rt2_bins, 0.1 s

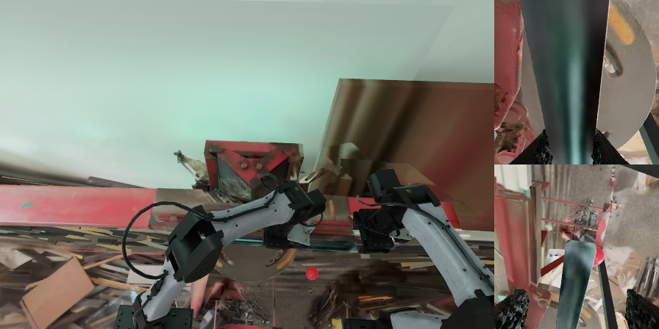R 220 -246 135, 2 12 -99, -99 -12 -3, 66. L 221 1 87, 0 19 -98, -100 0 0, 28. Camera -90 46 922, 57 3 -82, 6 -100 0

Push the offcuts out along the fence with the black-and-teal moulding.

0 128 129 120 127 128 129 79 128 128 128 128 128 128 255
